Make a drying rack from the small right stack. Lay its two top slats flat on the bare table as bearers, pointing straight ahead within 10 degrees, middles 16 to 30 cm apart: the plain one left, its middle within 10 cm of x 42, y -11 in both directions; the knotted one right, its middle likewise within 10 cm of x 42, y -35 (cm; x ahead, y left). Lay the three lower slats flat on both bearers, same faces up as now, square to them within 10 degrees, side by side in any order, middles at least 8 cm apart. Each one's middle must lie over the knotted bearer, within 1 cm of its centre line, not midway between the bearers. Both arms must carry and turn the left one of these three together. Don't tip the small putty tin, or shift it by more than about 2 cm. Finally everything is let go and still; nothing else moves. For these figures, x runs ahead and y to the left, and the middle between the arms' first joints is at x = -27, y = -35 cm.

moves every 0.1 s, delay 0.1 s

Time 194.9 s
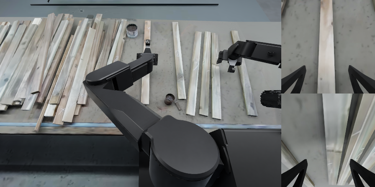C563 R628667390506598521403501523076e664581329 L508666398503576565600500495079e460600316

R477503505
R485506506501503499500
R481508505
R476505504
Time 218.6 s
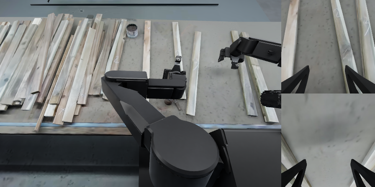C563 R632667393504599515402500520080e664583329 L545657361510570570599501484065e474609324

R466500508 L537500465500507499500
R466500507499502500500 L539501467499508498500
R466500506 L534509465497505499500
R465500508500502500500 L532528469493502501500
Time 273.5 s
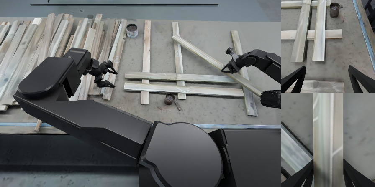C563 R630672383471592527571502570049e684608306 L465649347571571496494501400080e437570291

R469487515503489501490
R467489512502487501490
R470490512502489501490
R467490512502489502490
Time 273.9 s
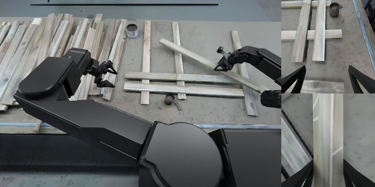C563 R620672386467591523559502580049e678608312 L465649347571571496494501400080e437570291

R467489512502487501490
R470489513502489501490
R467489513502489502490
R466490512502487501490
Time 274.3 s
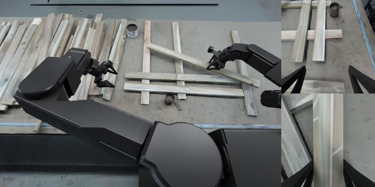C563 R606671388462591516542502591049e667607321 L465649347571571496494501400080e437570291

R471490513502489501490
R468489512502489502490
R468489513501488501490e465492519
R471490512501490501490
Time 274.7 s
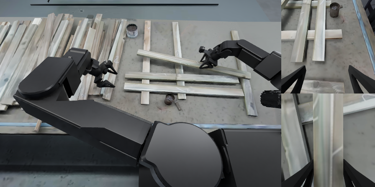C563 R594672390460591508524502597049e656605328 L465649347571571496494501400080e437570291

R466492513501490503490
R472493513502488502490
R479493513501493501490
R489501509
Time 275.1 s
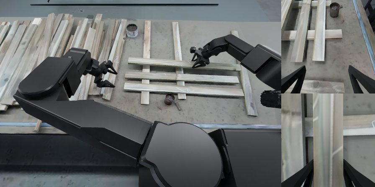C563 R582673392458591502507501600049e641603335 L465649347571571496494501400080e437570291

R499508508
R502509505
R498503503
R495502502
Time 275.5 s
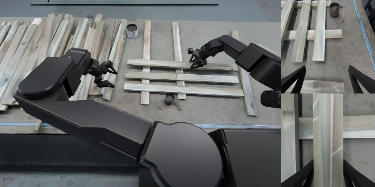C563 R582677394458591502507501600049e635601337 L465649347571571496494501400080e437570291

R493503501
R495503500
R496503500
R497503501
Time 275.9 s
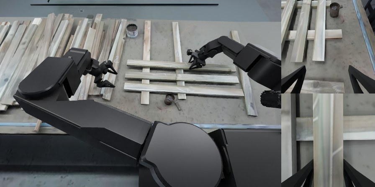C563 R581680394458591502506501600049e632602337 L465649347571571496494501400080e437570291

R496503501
R495500500
R495498500
R495498500
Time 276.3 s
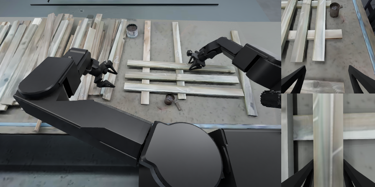C563 R581681395457590502507501600049e631602337 L465649347571571496494501400080e437570291

R495497500
R495498500
R494497499
R495498499
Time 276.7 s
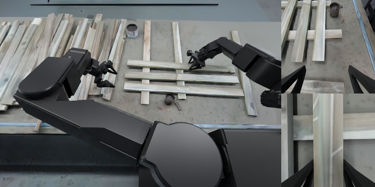C563 R581681395457590502507501600049e631602337 L465649347571571496494501400080e437570291

R496498499
R497499500
R497499500
R497495500
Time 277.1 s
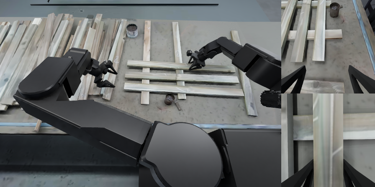C563 R580681395457590502506501600049e630602337 L465649347571571496494501400080e437570291

R500491501
R502492502
R503493504
R505498504
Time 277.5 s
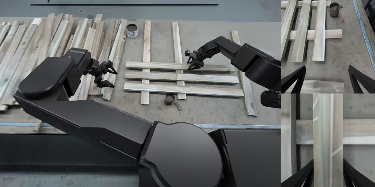C563 R578680394458591501505501600049e630602337 L465649347571571496494501400080e437570291

R507501505
R507503504
R507502503
R504499503
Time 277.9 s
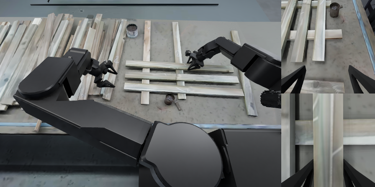C563 R578681394457590501506501600049e629602338 L465649347571571496494501400080e437570291

R503499502
R503499503
R504499502
R504498502
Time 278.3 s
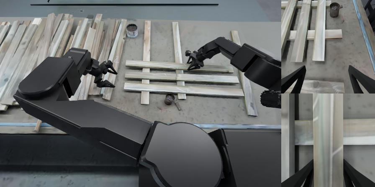C563 R578681394456590502506501600049e629602338 L465649347571571496494501400080e437570291

R504498502
R505499503
R505499503
R504498502
R503498502
R502499502
hold
